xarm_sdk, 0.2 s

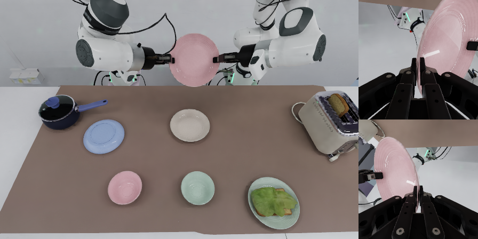R 402 -61 372, -56 65 -51, -46 -76 -46, 7. L 391 117 369, -50 -70 -51, 54 -71 45, 7. Camera 1054 -38 886, -59 1 -81, 1 100 1
right.set_servo_cartesian([401.5, -60.6, 372.1, -138.0, 46.8, 2.1])
right.set_gripper_position(68)
left.set_servo_cartesian([391.1, 116.8, 368.6, 138.4, 47.2, 4.2])
left.set_gripper_position(71)

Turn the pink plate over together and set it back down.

right.set_servo_cartesian([411.0, -62.3, 375.2, -136.4, 61.7, 4.9])
right.set_gripper_position(4)
left.set_servo_cartesian([397.3, 116.1, 373.9, 137.8, 61.8, 4.7])
left.set_gripper_position(1)
